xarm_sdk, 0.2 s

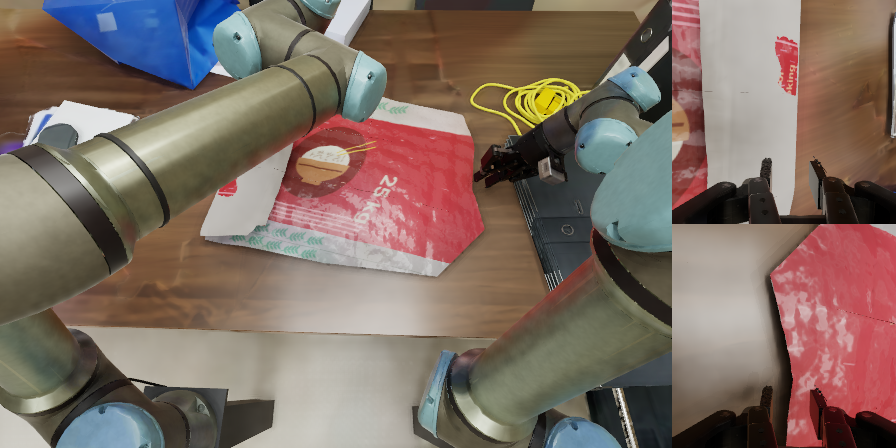R 536 -317 50, 1 47 -88, 3 88 47, 33. L 615 184 175, 11 45 -89, 16 87 46, 34. Camera 79 1 750, 43 3 -90, 3 -100 -2
right.set_servo_cartesian([535.7, -317.2, 50.5, 151.9, -0.2, 177.9])
right.set_gripper_position(322)
left.set_servo_cartesian([615.2, 184.0, 174.8, 152.5, 1.5, 168.9])
left.set_gripper_position(327)

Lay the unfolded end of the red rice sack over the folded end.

right.set_servo_cartesian([539.5, -308.9, 34.2, 151.9, -0.2, 177.9])
right.set_gripper_position(302)
left.set_servo_cartesian([576.9, 241.0, 201.4, 163.2, 2.4, 171.6])
left.set_gripper_position(321)
